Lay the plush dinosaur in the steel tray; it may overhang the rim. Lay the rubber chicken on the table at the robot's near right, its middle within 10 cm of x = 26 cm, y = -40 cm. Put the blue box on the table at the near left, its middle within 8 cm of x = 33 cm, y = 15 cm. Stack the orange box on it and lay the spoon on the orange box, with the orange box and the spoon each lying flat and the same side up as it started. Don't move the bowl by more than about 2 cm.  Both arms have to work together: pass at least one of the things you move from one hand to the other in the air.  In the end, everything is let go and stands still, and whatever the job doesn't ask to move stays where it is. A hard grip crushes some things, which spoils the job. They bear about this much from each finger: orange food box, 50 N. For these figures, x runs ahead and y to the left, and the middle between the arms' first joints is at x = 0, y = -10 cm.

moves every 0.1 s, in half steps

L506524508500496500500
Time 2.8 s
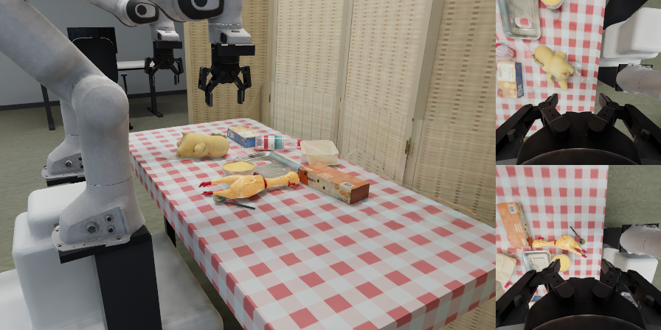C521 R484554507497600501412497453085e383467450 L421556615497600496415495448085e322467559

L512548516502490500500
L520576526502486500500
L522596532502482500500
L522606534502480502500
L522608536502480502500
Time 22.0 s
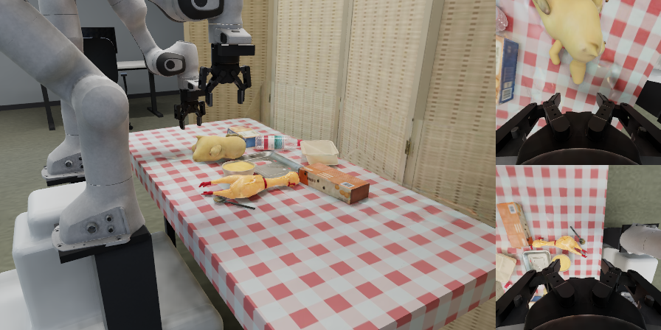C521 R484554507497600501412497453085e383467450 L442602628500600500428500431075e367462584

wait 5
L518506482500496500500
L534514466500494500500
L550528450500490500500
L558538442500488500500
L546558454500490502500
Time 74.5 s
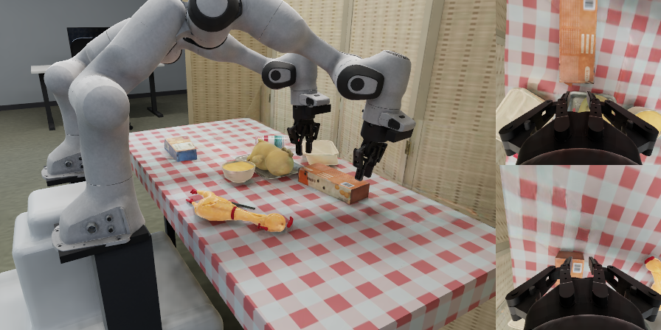C521 R583603497488599508423496436036e477498493 L549605554504600494420500440036e429517574

R540508518496512490500
R538508516496512490500
R538508516496512490500
R536508514496512490500
R530510512496510492500
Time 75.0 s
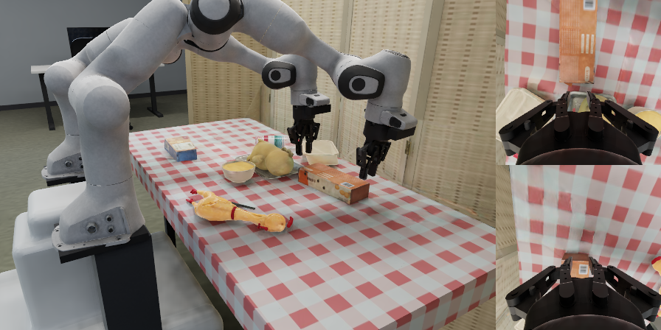C521 R586603499492599508421498438036e478500493 L549605554504600494420500440036e429517574

R524510510496508492500
R522510508496508494500
R520508508498508494500
R518508506498508494500
R516506506498506496500
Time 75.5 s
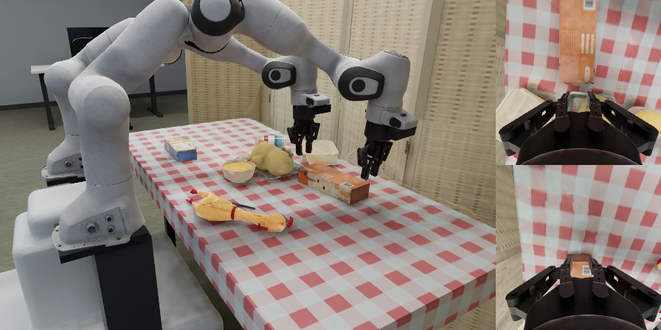C521 R588604500494600507420500440036e478501494 L549605554504600494420500440036e429517574

R510504502
R506502500
hold
hold
hold
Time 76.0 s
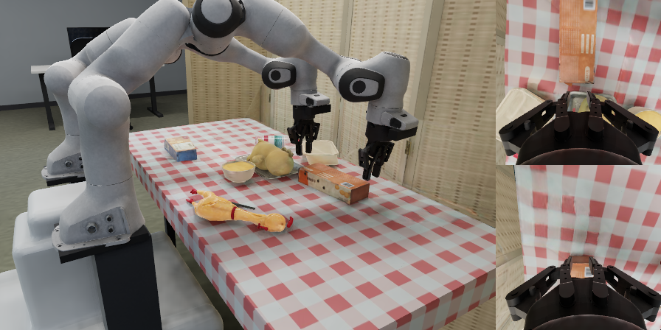C521 R589605500495600506419500441036e479502495 L549605554504600494420500440036e429517574

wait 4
R498520502 L502522500
R500542502 L504544500
R500564502 L506564500
R502578502 L508580500
R504582502 L512588500
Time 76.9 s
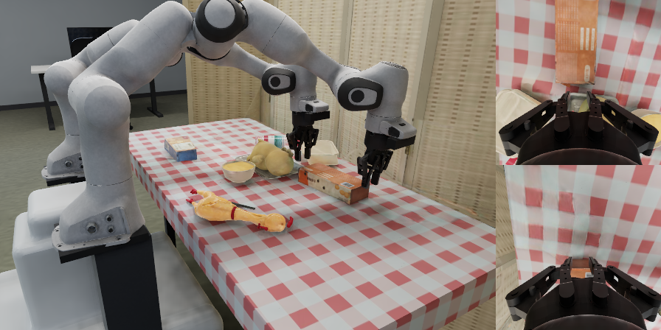C521 R589612500495600505419499442036e480505496 L548611554503600494420498440036e430519574

R504580502 L514588500
R506554500 L516564502
R508528500 L518538502
R504508512 L524516500
R498496522 L528504496502502494500
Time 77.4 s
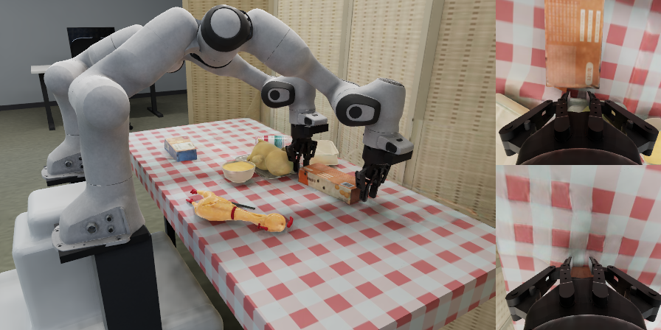C521 R589621500494600505418498442036e482510496 L547620554503600493420498440036e431524574

R488496528 L530502490502502494500
R480498532 L528506482
R474496532 L528512476
R470496532 L528514472
R466494528 L528514472
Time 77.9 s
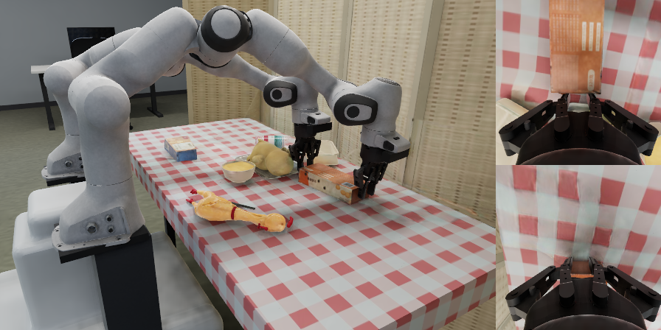C521 R589622505496600506420500441036e482510497 L550619551504600493420499441036e432528573

R460494528 L530514472
R460494524 L528514474
R458494524 L526512474e504588470
R458464524 L524482474e502548476
R456434524502500506500 L522452474e500516480
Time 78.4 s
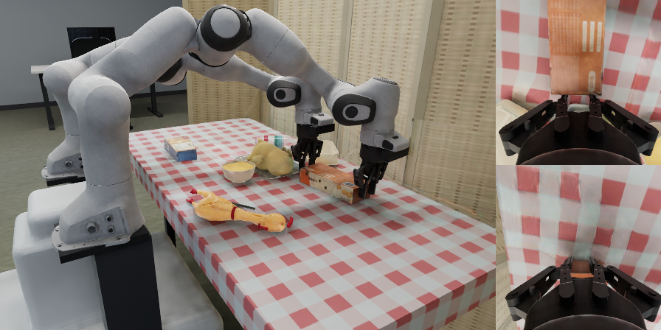C521 R590621505498600506419502441036e481509498 L552619551502600495419499441036e433534571

R456436524502500506500 L520452472e500512482
R450450522502500508500 L516460472e500512482
R444472518500500510500 L510472470
R442488516500498512500 L508484470
R442496518498498514500 L508488468e500518482
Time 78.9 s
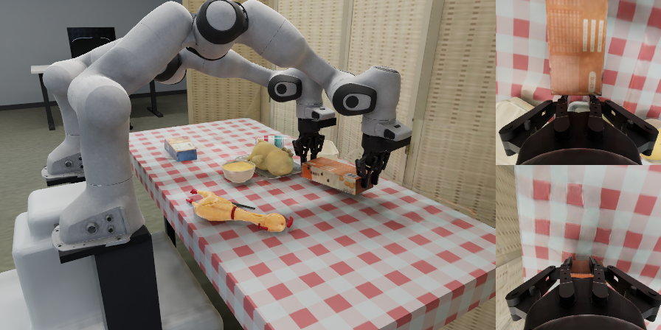C521 R591614505500600507419504442036e480505497 L553615552503600495420500441036e433533570

R444498518498498512500 L508488468e500518482
R446496520498498512500 L510488470
R446496520498498512500 L510488470
R446494520498498512500 L510488470
R448494520500498512500 L510488470
R446468520500498512500 L512462468e500508482
R446442522500498512500 L512436466e498500480
R444416522500498512500 L512410466
R442398524500498512500 L512392464e498498476
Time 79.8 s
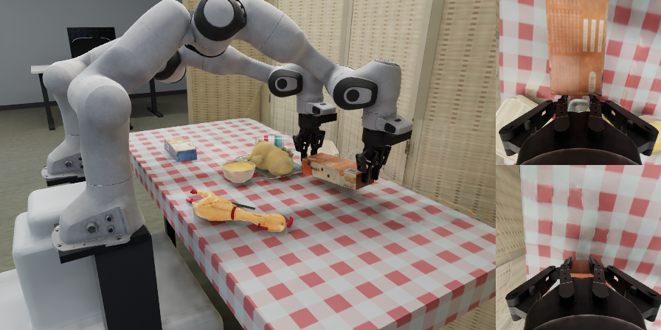C521 R591608505501600506419504442036e478502497 L553609552503600495420500441036e432532570

R440392526500498512500 L510384466e496490478
R436394526500498514500 L508386466e496490478
R424404532500498514500 L496394472e488444494
R416410538500500514500 L486404478496502496500
R396430550500500514500 L466422490494502498500
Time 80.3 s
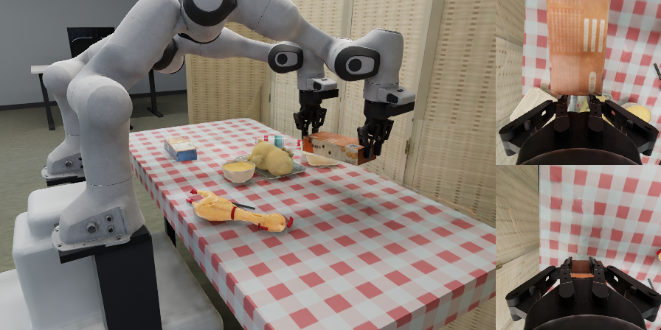C521 R590589507501600506418505442036e473494495 L553590554504600497419501441036e430522571

R376446562500500514500 L448436502494504498500
R360468569500500514500 L434460512492504498500
R350484571502502514500 L424476516492506496500
R370494558502500514500 L442488498490506496500
R370502558502500512500 L440494496488506494500
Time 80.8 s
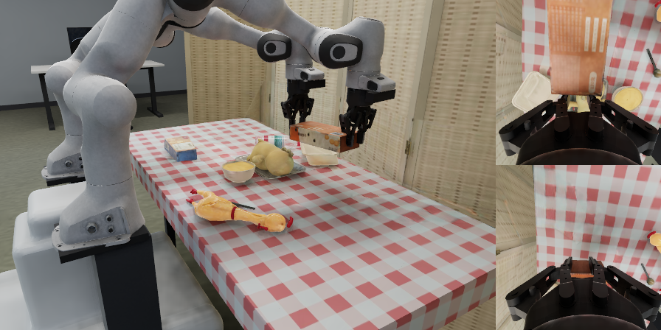C521 R578584515499600506417503444036e464485496 L542584563501600499419500441036e423502577

R368504558502500510500 L440498496488506494500
R362506564502500508500 L434502504488508492500
R356504569502500508500 L428500512488508492500
R352502573502502508500 L426498516488508492500
R350502573504502508500 L426494516488506492500
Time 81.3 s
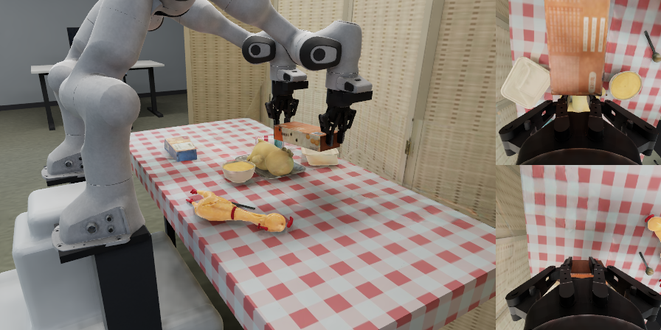C521 R565586523499600505416502446036e456479497 L529587571501600499417500444036e414489581

R352500571504502508500 L426494516488506492500
R354502569504502506500 L428494514488506492500
R354502569502502506500 L430494514488506492500
R356502571502502506500 L432496514490506492500
R358500571504502506500 L434496516490506492500
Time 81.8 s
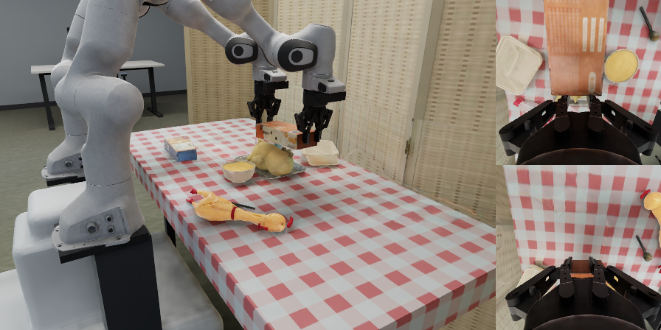C521 R549587533498600505414500449036e448473496 L514588581500600498416499446036e404479585

R358500571504502504500 L436494516490506490500
R360500569 L438494514488506490500
R360498569504502504500 L438494514488506490500
R360498569 L438494514490506490500
R362498570504502504500 L440494514490506490500
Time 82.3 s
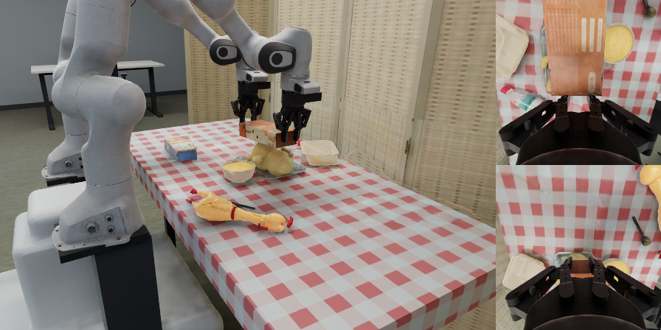C521 R533589542497600506413500451036e441469493 L499590591500600498414498449036e394472586

R362498570 L440494514490506490500
R362498570502502502500 L442494516490506490500
R364498570 L444494516492506490500
R364496570502502502500 L446494516492506490500
R366496570504502502500 L446494516492506490500
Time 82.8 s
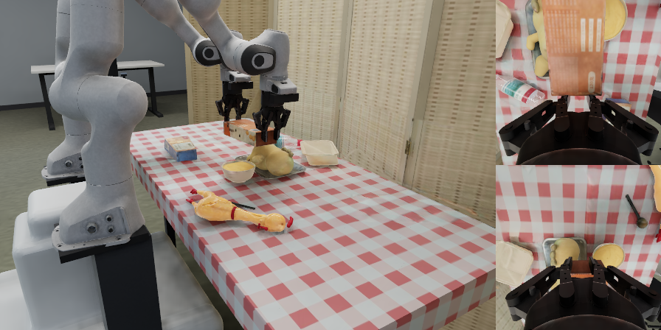C521 R518591552496600505412499453036e436467492 L485591602499600497413498451036e385468586

R366496570504502500500 L448494516492506490500
R368494570504502500500 L448494516492506490500
R368494570 L448496514492506490500
R370494570504502500500 L450496514492506490500
R370494570 L452496514492506490500
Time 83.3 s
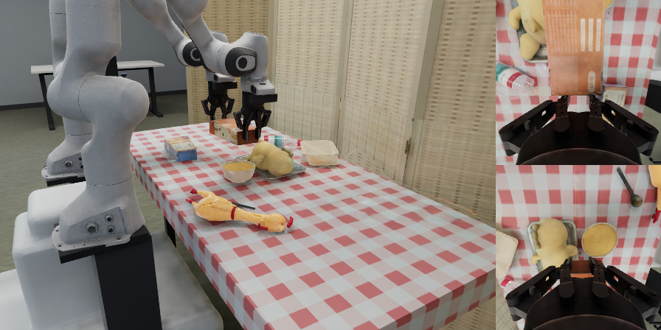C521 R502593561496600505411498455036e432466491 L470593612499600496412497453036e377464585

R372492572504502498500 L452496514492506490500
R372492572504502498500 L452496514492506490500
R372492572506502498500 L452496514494506490500
R374492572506502498500 L454496514494508490500
R376492570506502498500 L454496512494508490500
